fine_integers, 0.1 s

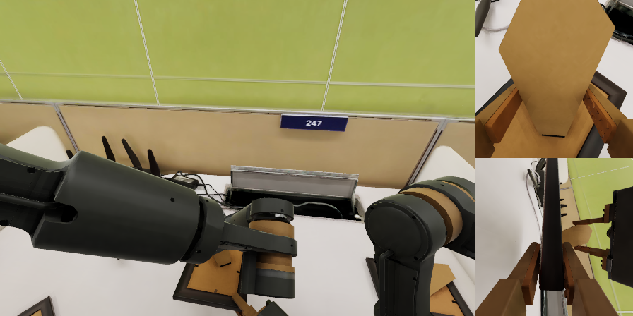R 422 0 120, 77 64 -8, 17 -9 98, 14. L 543 45 162, 47 32 -82, 48 -88 -6, 47. Base. Camera 227 -3 597, 82 0 -57, -1 -100 -1
42163,-6,11970,10139,17447,17519,1402,54253,4509,16229,-27353,-6684,-8267,4702,0,0,0

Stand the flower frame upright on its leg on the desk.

42167,-1,11862,10241,17464,17538,297,54180,4384,16288,-27390,-6707,-8283,6796,-15,15,-2
